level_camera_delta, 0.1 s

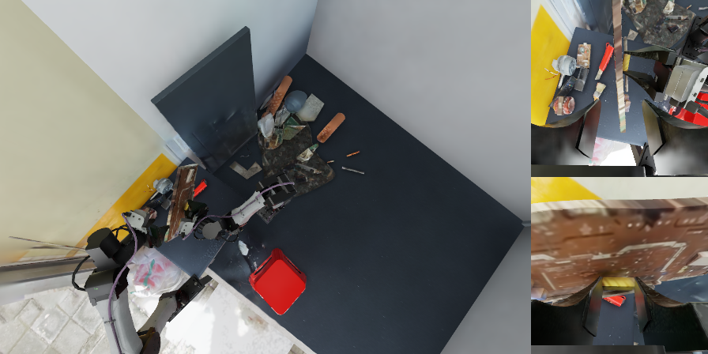R -323 947 130, -86 2 51, 43 -50 75, 42. L -379 829 52, 34 58 74, 92 -5 -38, 57. Camera 1524, 0 96 26, 100 0 0

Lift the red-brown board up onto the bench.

R506500501503505499458 L500500500500500500501
